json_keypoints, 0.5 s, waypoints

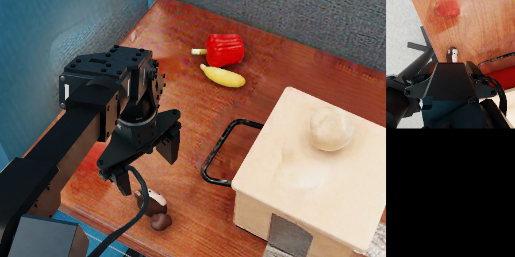R 213 92 108, 2 2 -100, 97 -26 1, 56. Camera -32 -138 627, 49 33 -80, 56 -83 0
{"arm": {"points": [211.4, 89.5, 228.0, 176.9, 101.6, 107.6, 249.8, 82.0, 108.4]}}

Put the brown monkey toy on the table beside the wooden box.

{"done": true}
